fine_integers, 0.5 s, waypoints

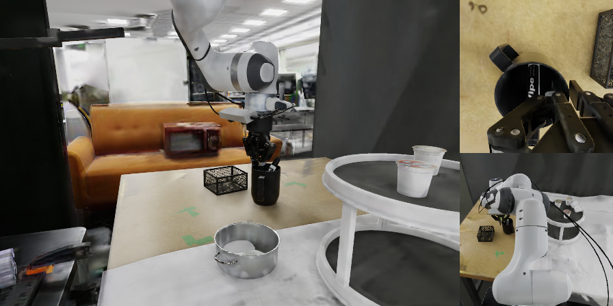R 629 362 90, -2 1 -100, -24 97 1, 17. Camera 320 -398 331, 28 93 -23, 96 -28 0
62925,36223,8983,3785,-30981,-178,1747

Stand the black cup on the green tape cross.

63091,36122,9634,3741,-31091,28,9
